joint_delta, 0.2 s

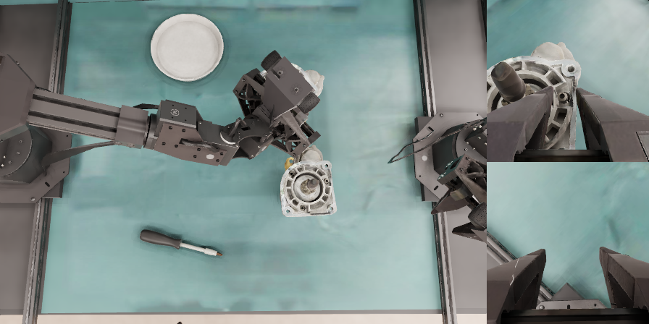R joints 46 -49 51 0 64 1, -139 -327 200, -29 30 -91, 71 70 1, 39. L joints -6 20 1 64 46 -85, 73 -93 189, 57 -61 -55, -74 -67 -2, 16. Camera -164 13 799, 19 -2 -98, 1 -100 2

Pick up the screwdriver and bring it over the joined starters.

R500500500500500500501 L499497498500502501499
